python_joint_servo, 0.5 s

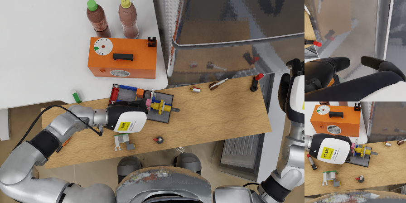R joints 18 -29 -52 -22 -52 -24 9, 318 -362 281, 80 -5 -60, 60 0 80, 21, tips -19 104 186, -18 138 194, -18 100 111, -38 101 108, -57 106 101. L joints -48 79 -75 -15 99 -15 43, 274 75 102, 51 -16 -84, -40 -92 -6, 16, tips 10 106 187, 12 137 193, 12 102 112, 31 108 109, 49 113 101. Camera 117 22 891, 21 -1 -98, -5 -100 0
right.servo_j([0.319, -0.509, -0.903, -0.391, -0.905, -0.413, 0.158])
right.gripper.move(0.021)
right.move_thumb(-0.019, 0.104, 0.186)
right.move_index(-0.018, 0.138, 0.194)
right.move_middle(-0.018, 0.100, 0.111)
right.move_ring(-0.038, 0.101, 0.108)
right.move_little(-0.057, 0.106, 0.101)
left.servo_j([-0.844, 1.381, -1.303, -0.259, 1.728, -0.259, 0.758])
left.gripper.move(0.016)
left.move_thumb(0.010, 0.106, 0.187)
left.move_index(0.012, 0.137, 0.193)
left.move_middle(0.012, 0.102, 0.112)
left.move_ring(0.031, 0.108, 0.109)
left.move_little(0.049, 0.113, 0.101)

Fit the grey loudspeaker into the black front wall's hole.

right.gripper.move(0.027)
right.move_ring(-0.038, 0.101, 0.107)
left.servo_j([-0.725, 1.317, -1.297, 0.045, 1.686, -0.075, 1.117])
left.gripper.move(0.000)
left.move_thumb(0.010, 0.105, 0.187)
left.move_index(0.012, 0.137, 0.192)
